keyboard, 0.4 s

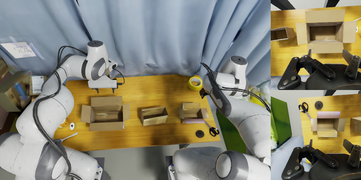R 457 894 502, 0 100 0, -100 0 -2, 87. L -171 855 515, 0 99 -14, -100 0 -2, 87. Camera 1202, 0 85 53, 100 0 0

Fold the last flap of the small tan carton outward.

esc
